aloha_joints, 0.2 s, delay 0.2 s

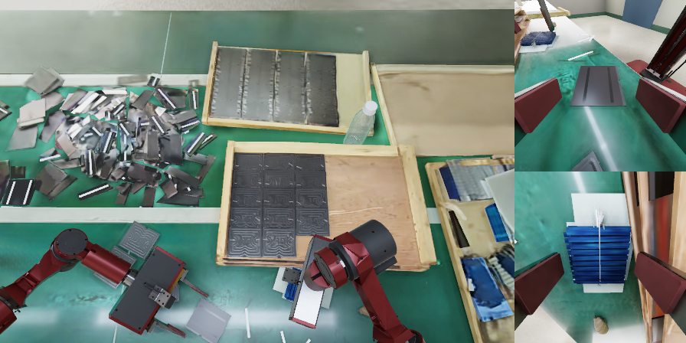R joints 143 -101 -115 -57 13 108 -43, 478 -90 40, 1 0 -100, 95 -31 1, 76. L joints -122 -75 143 -47 78 -79 -65, 422 162 30, -42 -78 -47, -88 47 0, 84. Camera 404 8 804, 42 1 -91, 1 -100 -1
[-2.122, -1.315, 2.498, -0.824, 1.361, -1.380, -1.129, 0.91, 2.495, -1.770, -1.999, -0.987, 0.235, 1.887, -0.753, 0.82]

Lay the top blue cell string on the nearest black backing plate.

[-2.115, -1.316, 2.494, -0.818, 1.359, -1.374, -1.122, 0.90, 2.493, -1.771, -2.003, -0.978, 0.233, 1.876, -0.753, 0.81]
